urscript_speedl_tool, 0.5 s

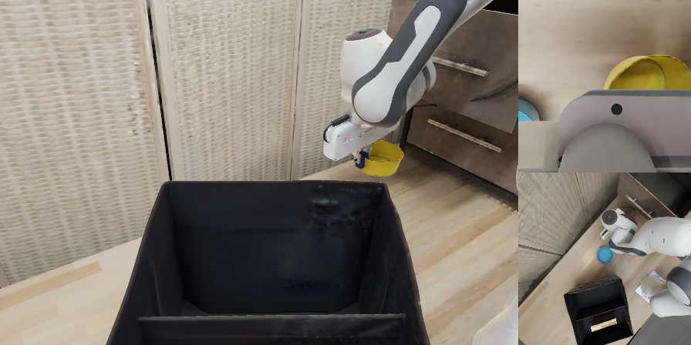R 242 459 795, 15 98 9, 83 -17 53, 2. Camera 566, 0 52 85, 100 0 0

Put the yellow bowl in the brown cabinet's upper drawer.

speedl(in_tool([-0.014, -0.003, -0.146, -0.01, -0.09, 0.52]), a=5)
rq_move(255)
